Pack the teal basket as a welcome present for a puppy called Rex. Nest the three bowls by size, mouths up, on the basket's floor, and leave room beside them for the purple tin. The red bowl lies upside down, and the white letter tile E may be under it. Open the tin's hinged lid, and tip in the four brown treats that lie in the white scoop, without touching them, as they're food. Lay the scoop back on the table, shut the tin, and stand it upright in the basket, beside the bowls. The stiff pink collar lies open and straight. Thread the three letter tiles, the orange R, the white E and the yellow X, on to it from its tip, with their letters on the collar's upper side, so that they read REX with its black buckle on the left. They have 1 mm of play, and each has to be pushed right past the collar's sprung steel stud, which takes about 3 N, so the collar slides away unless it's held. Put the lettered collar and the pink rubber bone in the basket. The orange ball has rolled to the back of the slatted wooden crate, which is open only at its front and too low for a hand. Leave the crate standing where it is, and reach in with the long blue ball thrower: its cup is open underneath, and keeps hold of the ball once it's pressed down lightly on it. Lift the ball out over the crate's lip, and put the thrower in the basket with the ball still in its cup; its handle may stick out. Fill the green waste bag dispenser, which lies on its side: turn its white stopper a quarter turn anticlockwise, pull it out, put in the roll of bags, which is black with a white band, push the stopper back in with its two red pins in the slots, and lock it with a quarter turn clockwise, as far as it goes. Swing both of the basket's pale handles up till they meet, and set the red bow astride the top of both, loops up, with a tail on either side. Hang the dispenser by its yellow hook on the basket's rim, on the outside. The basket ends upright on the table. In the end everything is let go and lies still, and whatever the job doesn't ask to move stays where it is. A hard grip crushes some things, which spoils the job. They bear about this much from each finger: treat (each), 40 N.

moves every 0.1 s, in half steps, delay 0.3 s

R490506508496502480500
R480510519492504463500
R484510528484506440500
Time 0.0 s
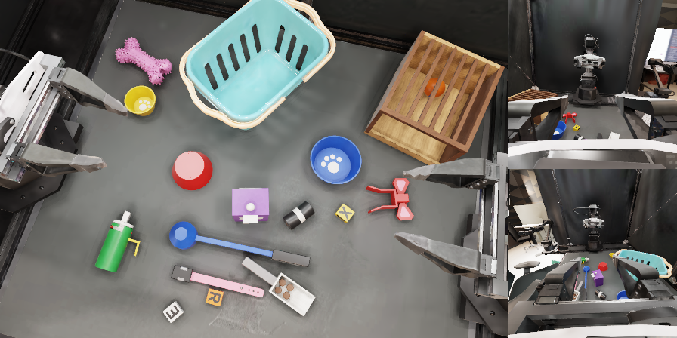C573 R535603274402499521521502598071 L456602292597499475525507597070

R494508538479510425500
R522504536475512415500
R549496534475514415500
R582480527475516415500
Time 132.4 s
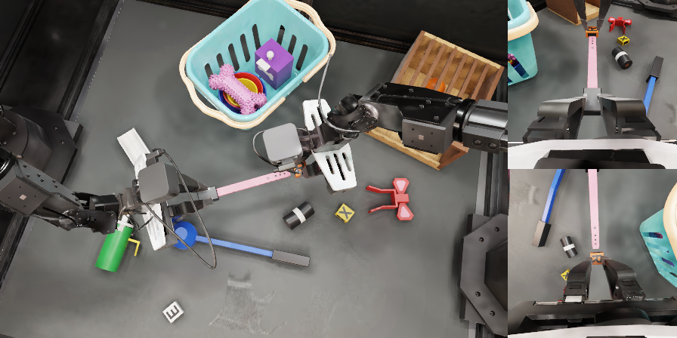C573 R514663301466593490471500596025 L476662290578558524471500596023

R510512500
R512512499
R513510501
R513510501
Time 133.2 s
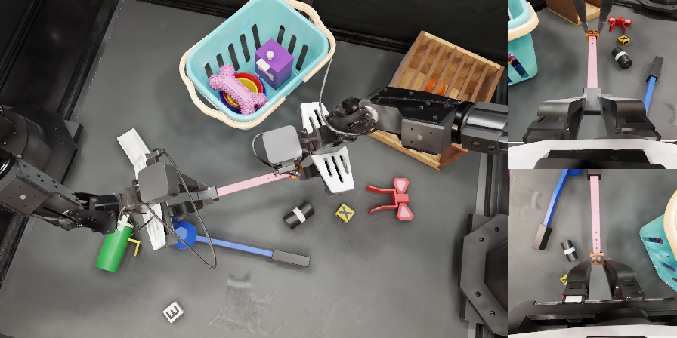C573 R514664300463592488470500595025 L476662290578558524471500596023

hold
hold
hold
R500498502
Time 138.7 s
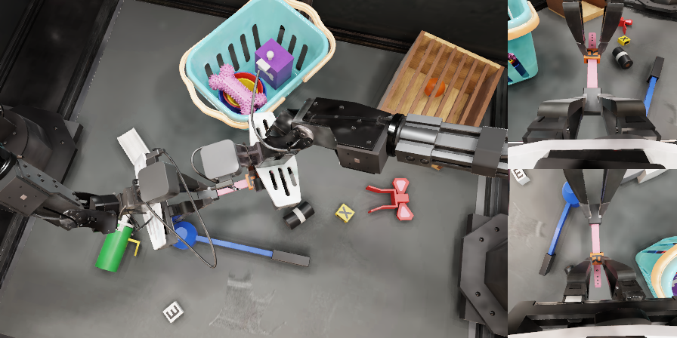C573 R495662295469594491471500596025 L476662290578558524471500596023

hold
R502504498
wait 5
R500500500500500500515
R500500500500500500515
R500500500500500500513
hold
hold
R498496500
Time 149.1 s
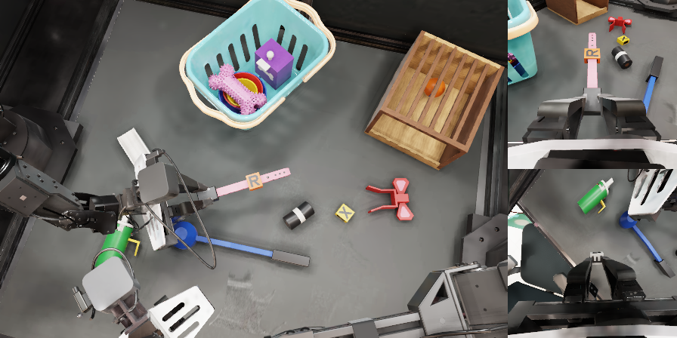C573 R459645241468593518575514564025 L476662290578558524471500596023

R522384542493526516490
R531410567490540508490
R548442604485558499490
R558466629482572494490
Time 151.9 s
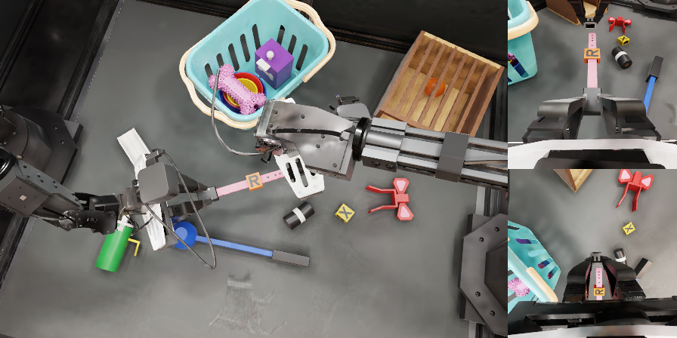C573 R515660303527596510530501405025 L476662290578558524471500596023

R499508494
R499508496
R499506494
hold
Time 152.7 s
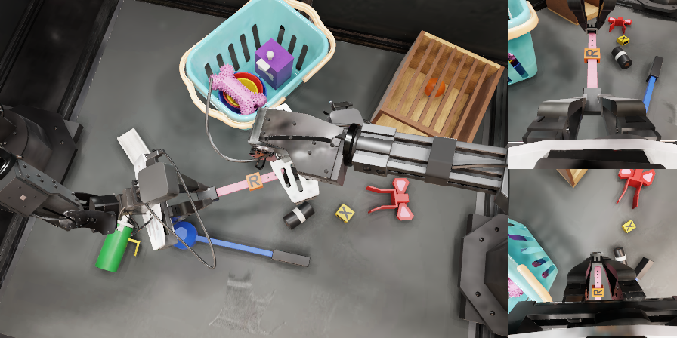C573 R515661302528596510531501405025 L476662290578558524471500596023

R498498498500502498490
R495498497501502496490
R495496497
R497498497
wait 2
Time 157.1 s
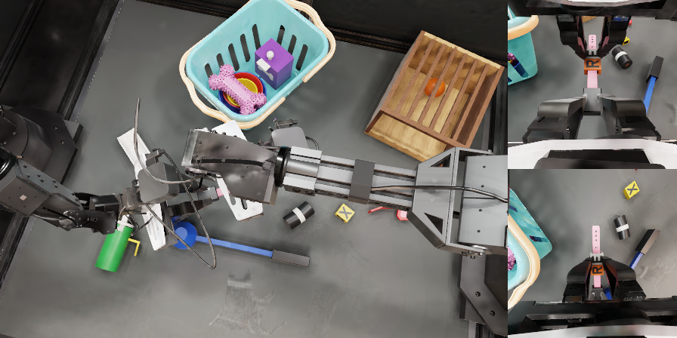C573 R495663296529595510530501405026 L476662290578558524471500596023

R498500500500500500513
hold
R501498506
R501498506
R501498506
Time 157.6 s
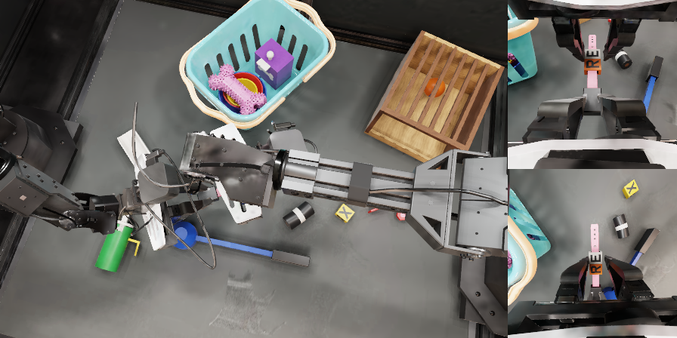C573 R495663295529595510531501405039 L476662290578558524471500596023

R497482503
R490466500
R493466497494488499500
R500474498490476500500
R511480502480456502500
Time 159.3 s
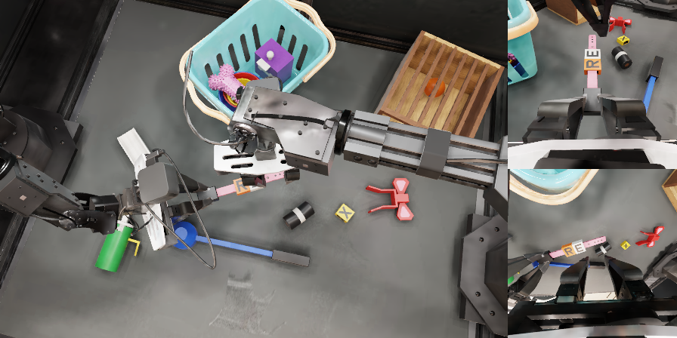C573 R505654292513599490597489521039 L476662290578558524471500596023

R538508494485426526500
R538510494487426525500
R536510494488426527500
R537514492488428527500
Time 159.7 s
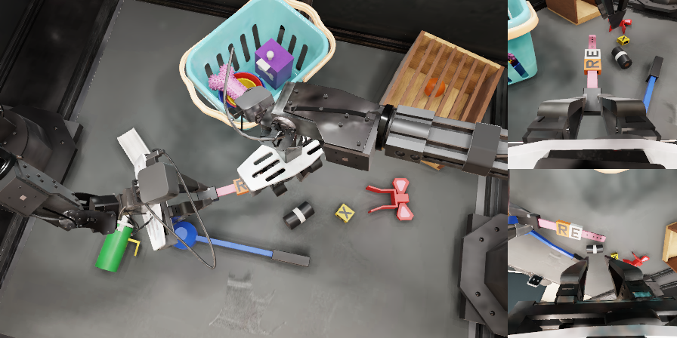C573 R511654291505599485574507567039 L476662290578558524471500596023

R537518490488428527500
R539522489490430527500
R539524489490432529500
R540526487495430532500
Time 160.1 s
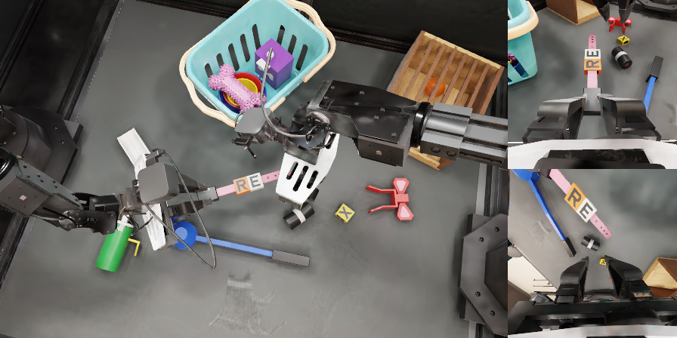C573 R518656289498598478531521593039 L476662290578558524471500596023

R544528486498430535500
R548532485504430536500
R550534485506432536500
R551534482510430537500
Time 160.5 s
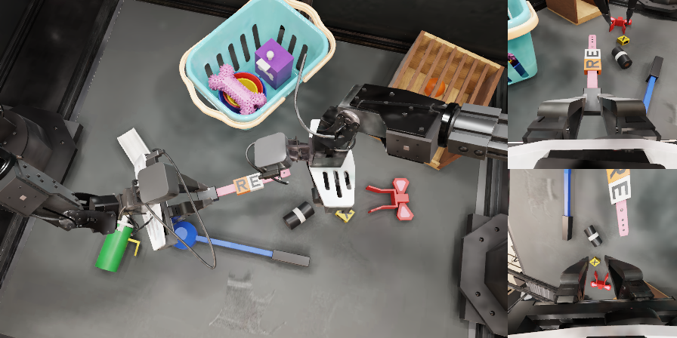C573 R524660288491596473480525595039 L476662290578558524471500596023

R556536483512432536500
R548532485510448526500
R538526487506466517500
R525518492502486508500
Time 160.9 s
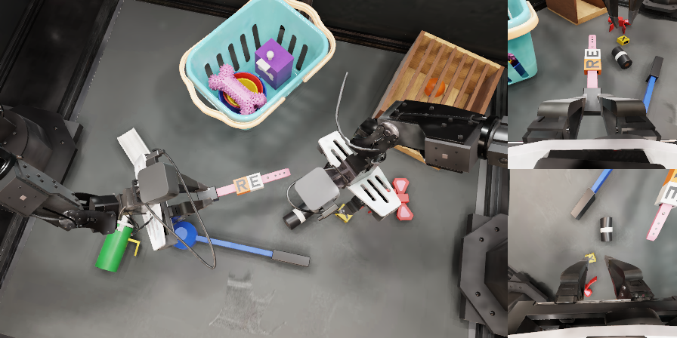C573 R533665285482595473433508574039 L476662290578558524471500596023

R515512495
R509510494
R509510494
R507510496
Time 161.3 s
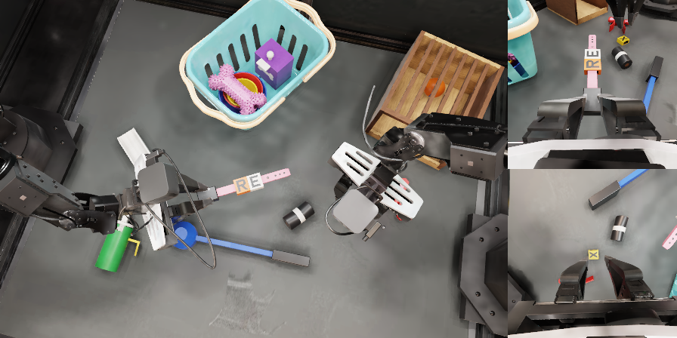C573 R537667285478594475422499563039 L476662290578558524471500596023

R505508497
R504506499
R504504499
R502504500
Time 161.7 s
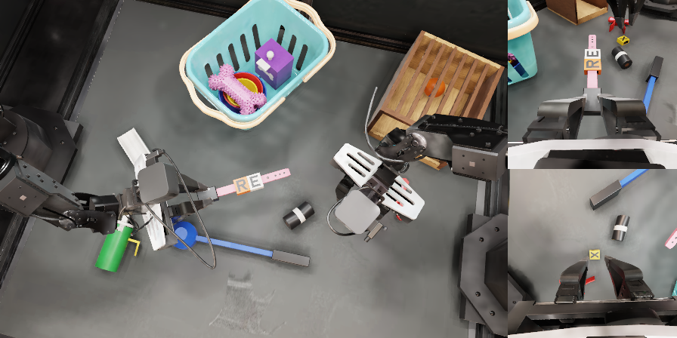C573 R537668284478594474423500564039 L476662290578558524471500596023

hold
hold
hold
hold
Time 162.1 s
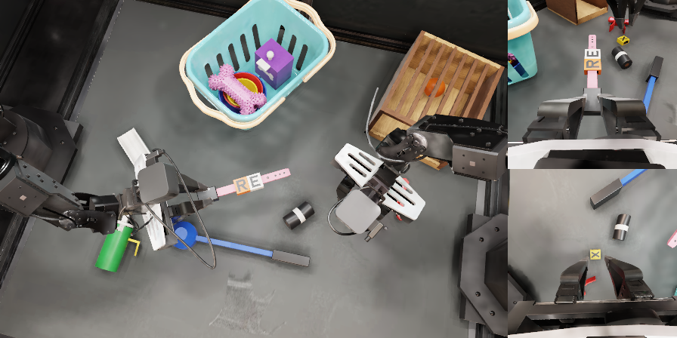C573 R538668284478594474423500564039 L476662290578558524471500596023

R500526500
R502548498
R500546498
R502534498
R502526498
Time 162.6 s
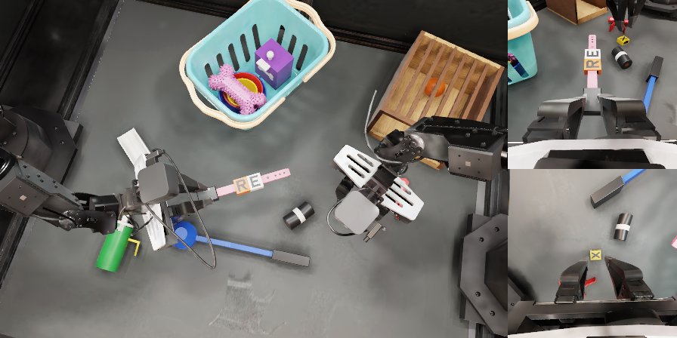C573 R538672284478594473423500563039 L476662290578558524471500596023

R500524498
R500514498
R500506498
hold
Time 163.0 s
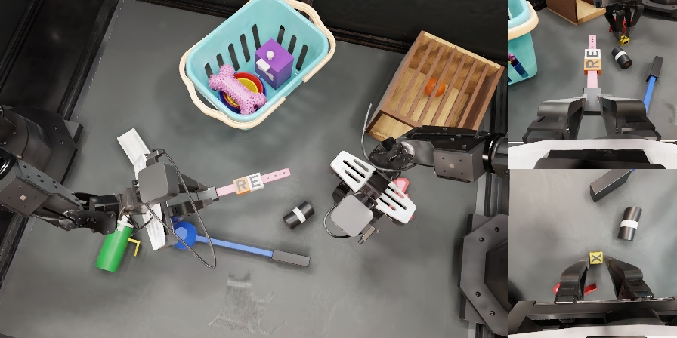C573 R538678284478594474423500564039 L476662290578558524471500596023

hold
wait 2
R502502498500500498460
R502502498500500498460
R502500498500498500475
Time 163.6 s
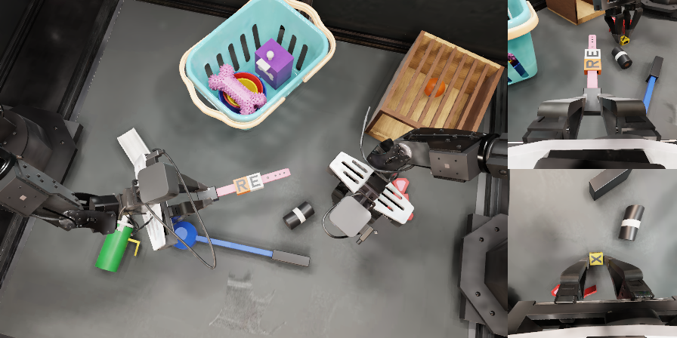C573 R537678284478594474423500564039 L476662290578558524471500596023

R502500500500500500475
R500498500500500500475
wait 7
R502470500
R498440500
R480424519502516500490
R458422540504530501490
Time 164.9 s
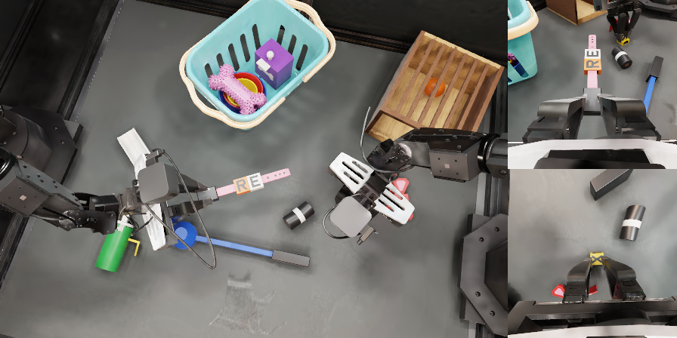C573 R538677284479594473423501564026 L476662290578558524471500596023

R427446570507552503490
R409468590507570503490
R407480587507568503490
R412484575507558503490
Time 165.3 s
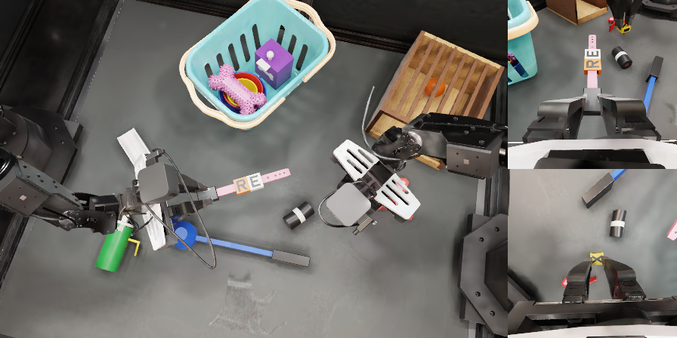C573 R534667288477595477436503577026 L476662290578558524471500596023

R426482543505532503490
R432476515505512503490
R453480500
R469486499
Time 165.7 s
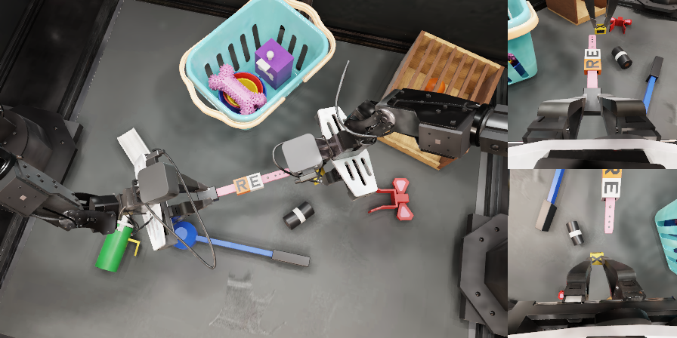C573 R521665300472595489470502595026 L476662290578558524471500596023

R480488504
R482488504
R482488504
R482488504
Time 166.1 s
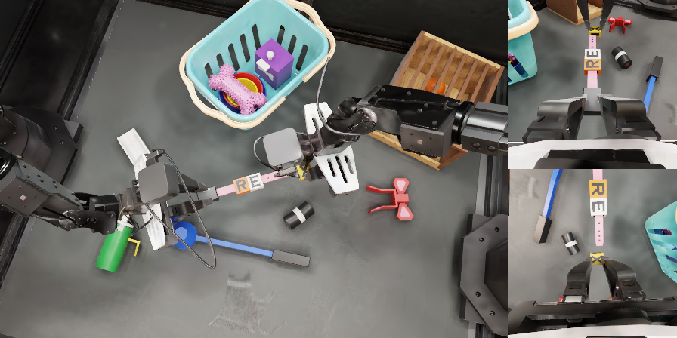C573 R517664300472595489471502596026 L476662290578558524471500596023

R486492501
R492496500
R496498501
R497496503
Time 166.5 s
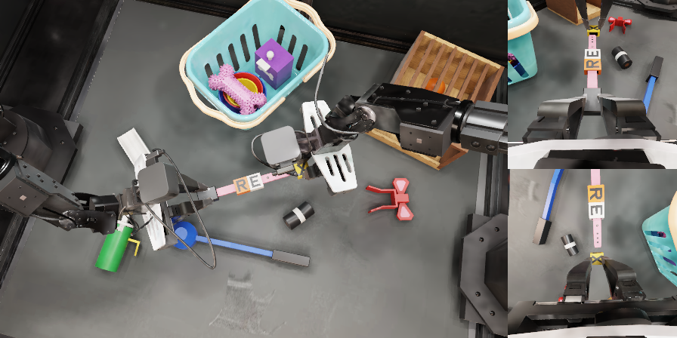C573 R516663300471595490470501596026 L476662290578558524471500596023

R498500500
hold
hold
hold
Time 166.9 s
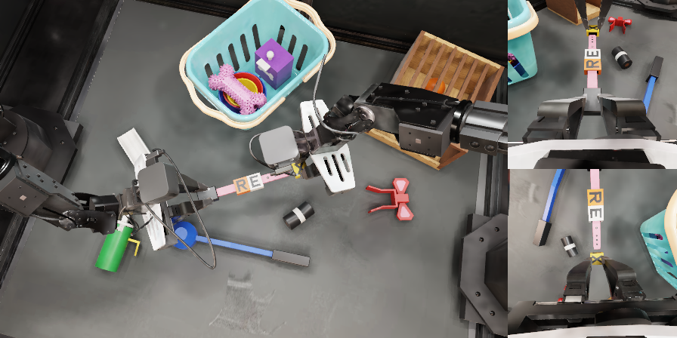C573 R515662301470595490470500595026 L476662290578558524471500596023

R498500500
R496498501
R496498499
hold
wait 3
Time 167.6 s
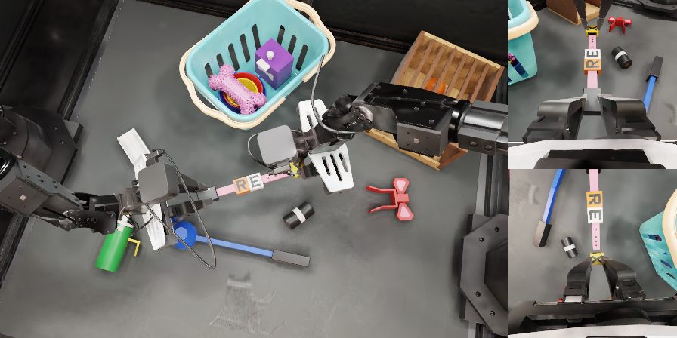C573 R514662301470595490470500596026 L476662290578558524471500596023

hold
hold
hold
hold
hold
hold
hold
R500502502
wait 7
R494498499499500504490
R489496496497500507490
R483494496498500509490
R482494494498500511490
R489496496497498507490
R493498497
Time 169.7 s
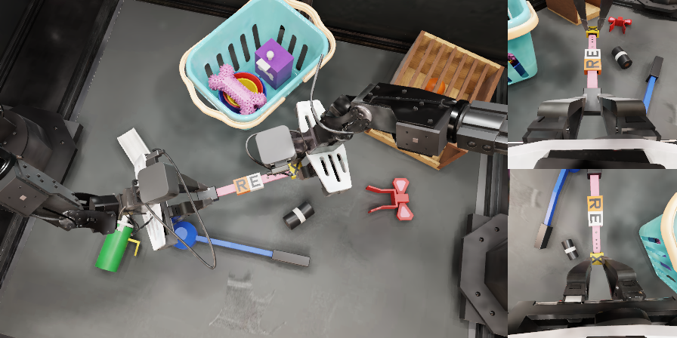C573 R513662300467594489470501595026 L476662290578558524471500596023

hold
hold
hold
hold
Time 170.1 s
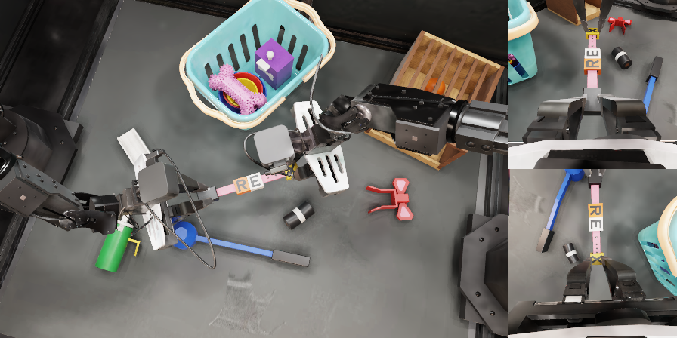C573 R511661299465593488470501595026 L476662290578558524471500596023

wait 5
R484496500502500500490
R465494498
R457496493503500497490
R456498487505500497490 L501498496
R454496486505500497490 L502496498
R451494482 L502496498
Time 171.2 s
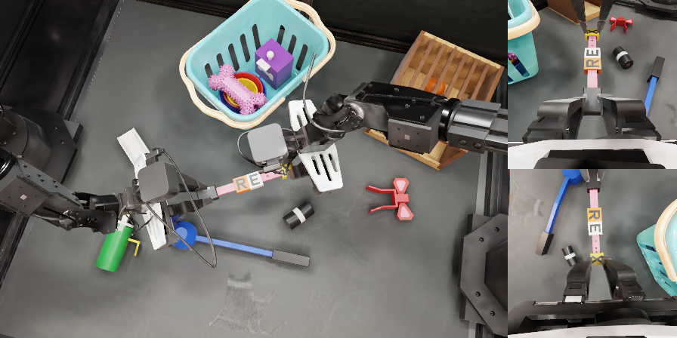C573 R508662300466593488470501596026 L476662290578558524470501595023

R451494484503498497490 L503496497
R456496485
R459496489505498497490
R460498488505500495490
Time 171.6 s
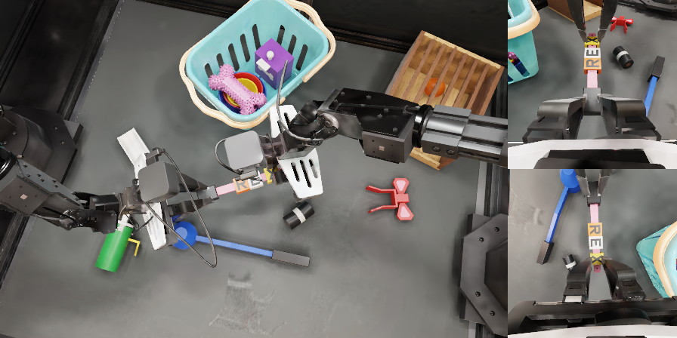C573 R501662297469594490471501596026 L476662290578558524471500596023

R478500493
R496500493502500498490
R503500497
R503502497
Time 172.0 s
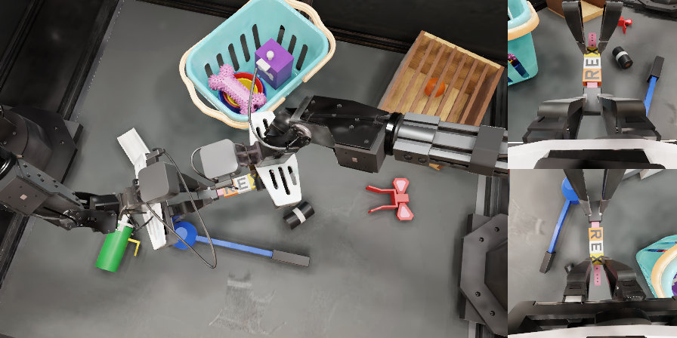C573 R495662295472595491470500595026 L476662290578558524471500596023

hold
hold
hold
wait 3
L500500498500500500522
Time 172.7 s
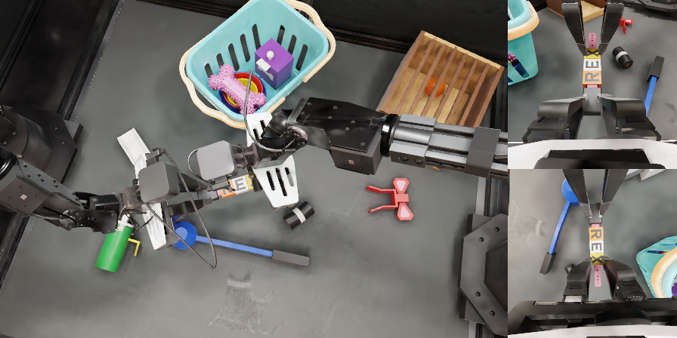C573 R495662295472596491471500596026 L476662290578558524471500596023

L500498498500500500522
L500500500500500500518
hold
hold
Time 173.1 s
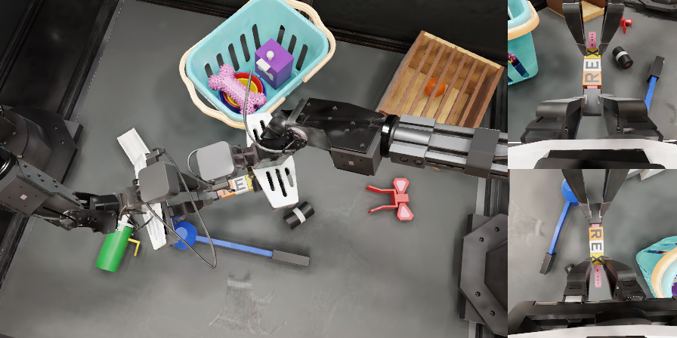C573 R495662295472596491470500596026 L476662290578558524471500596041

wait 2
L457494489
L415488476
L425490478
L459500493
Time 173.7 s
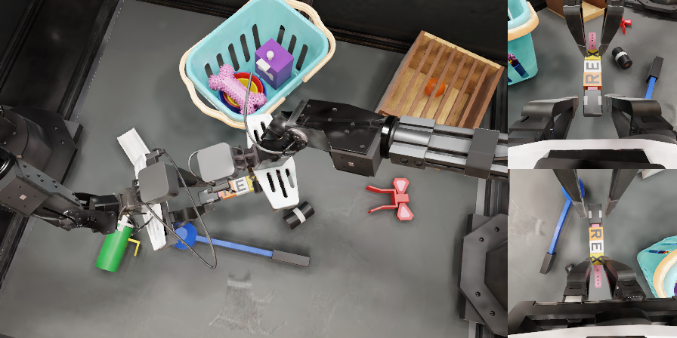C573 R495662295472596491470500596026 L475661289578557524470501595043

L486508511
L492508512
L492508512
L494508510
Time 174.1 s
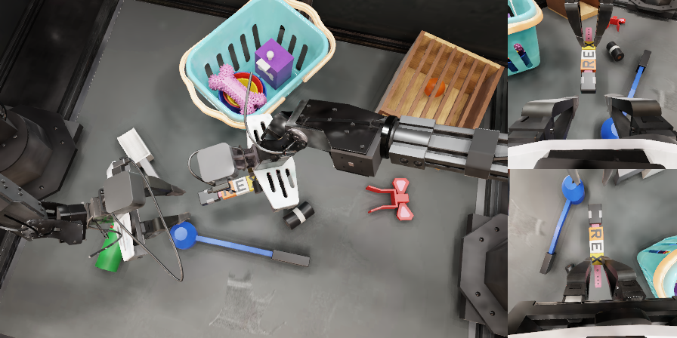C573 R495662295472596491470500596026 L466659285579557522472502596043

L495506507
L497504505
hold
hold
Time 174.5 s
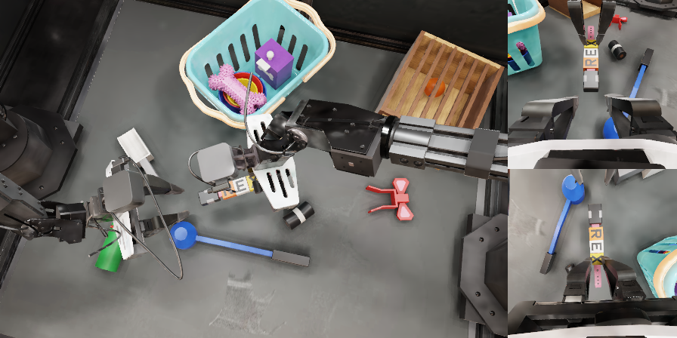C573 R495662295472596491470500596026 L465660286578558523471501596043

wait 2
R500466500
R500434502
R497398503
R493378506
R492392510500508502490
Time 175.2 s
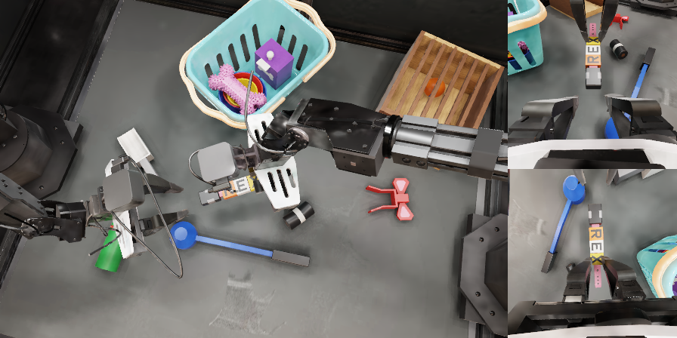C573 R496658294473596490471501596026 L465660286578558523471500596043

R491414516500518500490
R492434526502532498490
R492446537501542496490
R492456547501556494490
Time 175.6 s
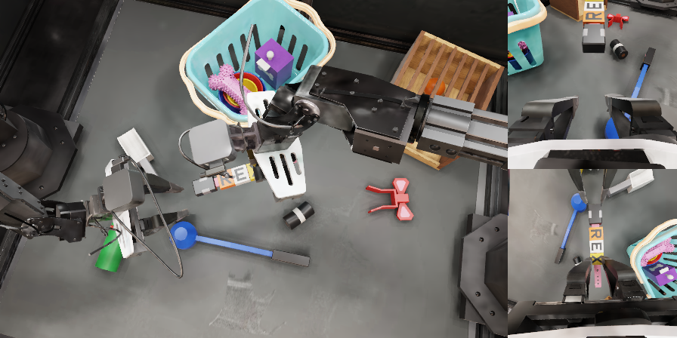C573 R496641295473596491476502597026 L465660287578558524471500596043

R490468556500566492490
R489488568497582488490
R491498578496594484490
R493508586499600486490
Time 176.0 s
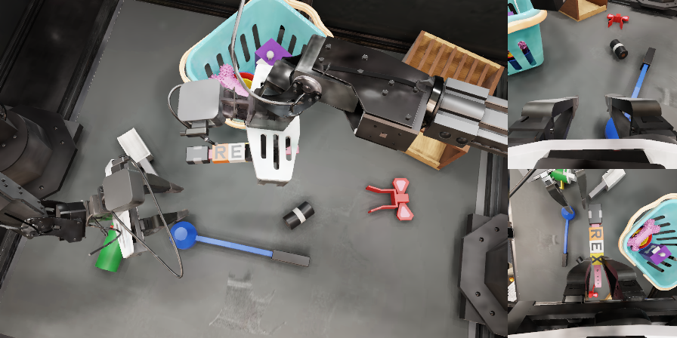C573 R494632300475597499509503600026 L465660287578558524471500596043

R497512589501602487490
R498514582506596490490
R503516577509590494490
R505512577512592499490
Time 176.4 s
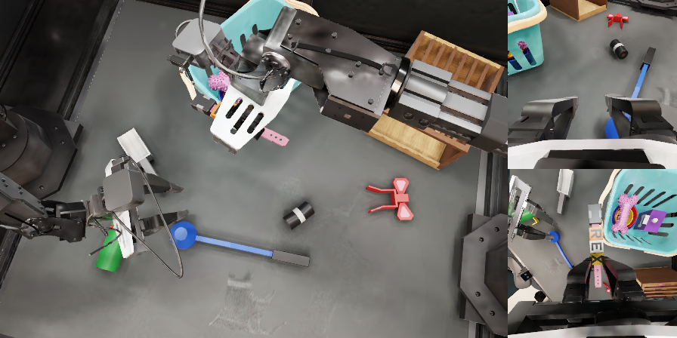C573 R492632311485598509566503575026 L465660287578558524471500596043

R510512580515596505490
R512514581518600508490
R516518582520604508490
R515522575520596506490
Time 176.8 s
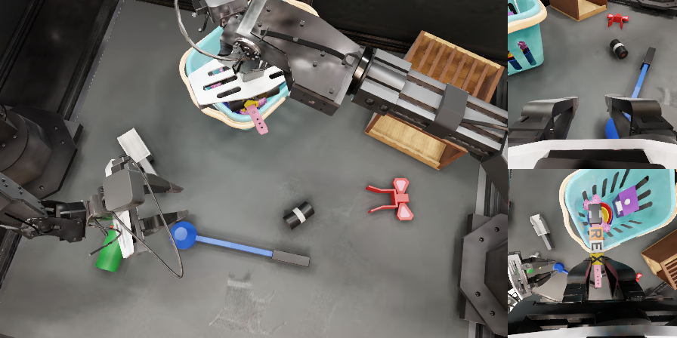C573 R492634322494598520597501525026 L465660287578558524471500596043

R517526568519586504490
R515530558515568501490
R516532552512558499490
R516536544509544496490
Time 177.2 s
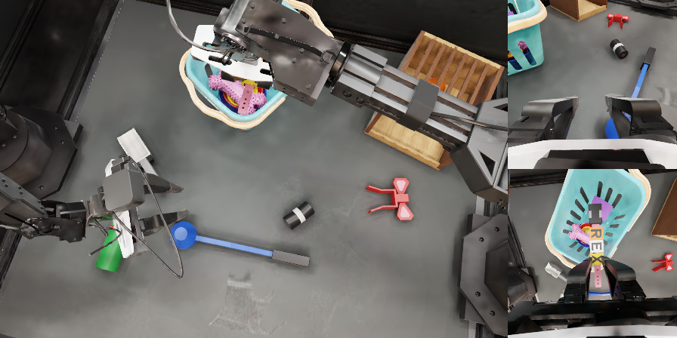C573 R494637333504595530593508465026 L465660287578558524471500596043

R515540538506532492490
R512556526500518490490
R511572520497510486490
R510566518497506486490
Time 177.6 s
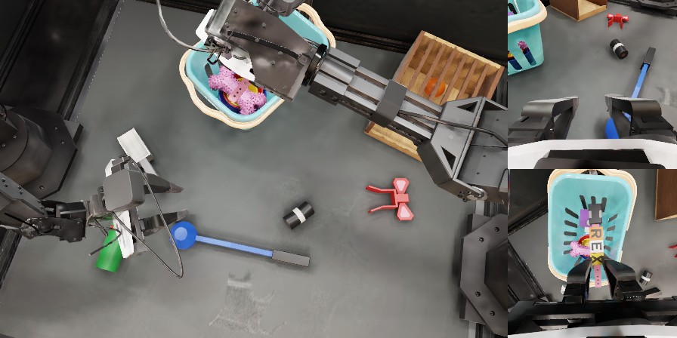C573 R494643338512594532580509441026 L465660287578558524471500596043

R510554518497504488490
R510532516499504494490
R510524516
R510520518
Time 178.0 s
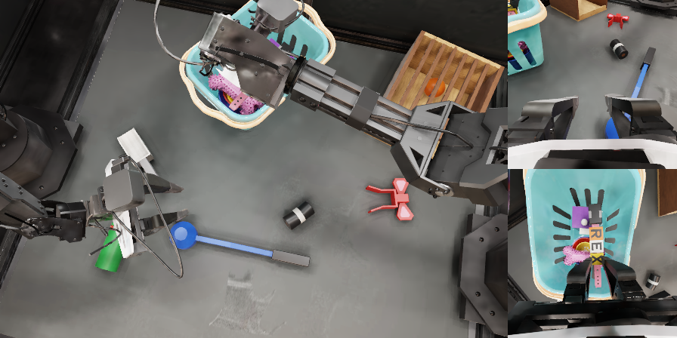C573 R495654338519594528579502438026 L465660287578558524471500596043

R511524514
R513520513
R513514513
R513510513
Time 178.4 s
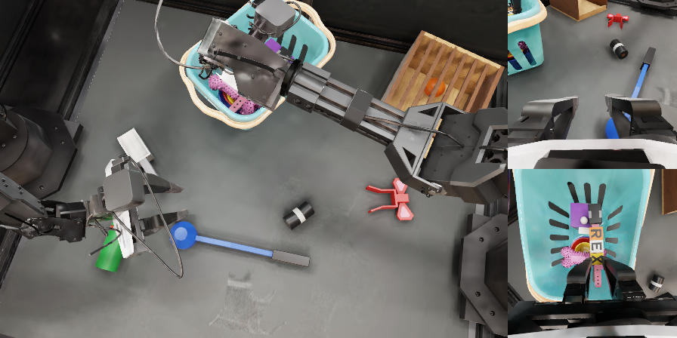C573 R494657339519594528578502438026 L465660287578558524471500596043

R513510511
R513510513501502496490
R511508512
R511508512
R508506506
R503500505
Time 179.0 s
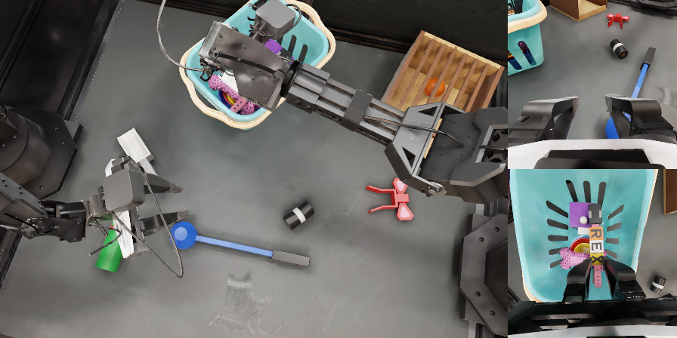C573 R495658339520594527578502437026 L465660287578558524471500596043

hold
hold
hold
hold
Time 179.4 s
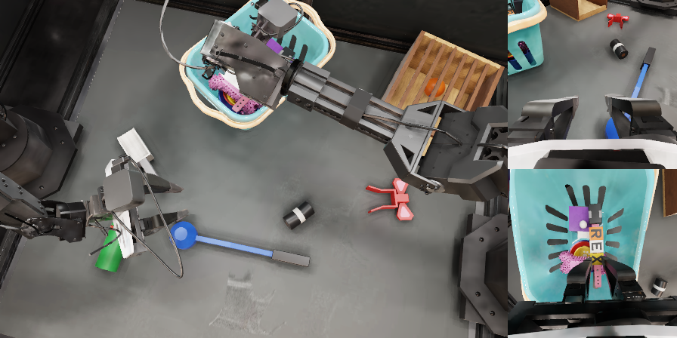C573 R496659341521594528578501437026 L465660287578558524471500596043

hold
R500498500500500500514 L494494528509494512500
R500500500500500500511 L487488560520488526500
R500474502503500503509 L472476578517492547500
R498450500506500507500 L457472581511496565500
R498408500509500512500 L456458543487516562500
R496372499515500519500 L458448503470532556500
R496354499518498525500 L481424461457548528500
